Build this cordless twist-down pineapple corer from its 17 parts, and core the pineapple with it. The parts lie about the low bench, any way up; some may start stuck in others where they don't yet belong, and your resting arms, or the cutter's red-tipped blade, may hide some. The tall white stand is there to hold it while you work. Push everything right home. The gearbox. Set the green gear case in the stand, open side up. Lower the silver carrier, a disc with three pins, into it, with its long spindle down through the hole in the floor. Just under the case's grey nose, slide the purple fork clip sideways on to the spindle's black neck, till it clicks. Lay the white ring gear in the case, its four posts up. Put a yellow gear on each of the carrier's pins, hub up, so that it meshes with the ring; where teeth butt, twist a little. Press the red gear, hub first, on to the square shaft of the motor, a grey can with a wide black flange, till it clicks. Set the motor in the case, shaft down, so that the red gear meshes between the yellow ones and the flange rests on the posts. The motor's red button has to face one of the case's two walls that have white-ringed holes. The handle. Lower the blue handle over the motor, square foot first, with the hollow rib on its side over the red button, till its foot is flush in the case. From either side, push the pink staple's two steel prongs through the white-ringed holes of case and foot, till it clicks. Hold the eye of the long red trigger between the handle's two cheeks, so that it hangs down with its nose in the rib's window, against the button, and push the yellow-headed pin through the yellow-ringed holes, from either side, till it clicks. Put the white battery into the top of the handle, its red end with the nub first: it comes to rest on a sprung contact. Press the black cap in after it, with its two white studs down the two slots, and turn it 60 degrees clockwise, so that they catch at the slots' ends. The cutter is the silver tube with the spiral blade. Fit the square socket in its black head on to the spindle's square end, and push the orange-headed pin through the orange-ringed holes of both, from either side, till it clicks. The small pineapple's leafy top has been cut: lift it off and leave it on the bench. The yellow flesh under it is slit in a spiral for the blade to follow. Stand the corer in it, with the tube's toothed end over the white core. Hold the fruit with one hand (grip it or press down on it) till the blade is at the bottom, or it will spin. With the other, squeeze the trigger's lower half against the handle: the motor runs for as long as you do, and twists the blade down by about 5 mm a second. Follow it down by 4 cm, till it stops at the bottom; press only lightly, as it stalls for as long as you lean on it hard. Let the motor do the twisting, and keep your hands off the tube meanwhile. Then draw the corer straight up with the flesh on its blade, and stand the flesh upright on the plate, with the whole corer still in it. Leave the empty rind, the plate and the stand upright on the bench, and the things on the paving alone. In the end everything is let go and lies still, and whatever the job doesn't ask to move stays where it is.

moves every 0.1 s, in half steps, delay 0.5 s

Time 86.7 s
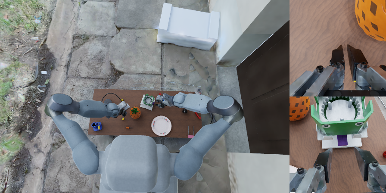C573 R521822339454586523540497592035e602684291 L453841324521596517563500422000e382702299

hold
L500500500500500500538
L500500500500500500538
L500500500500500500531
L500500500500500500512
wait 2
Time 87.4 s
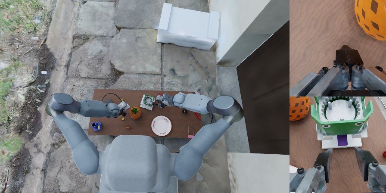C573 R521822339454586523540497592035e602684291 L453842323521596516563499422004e383702300

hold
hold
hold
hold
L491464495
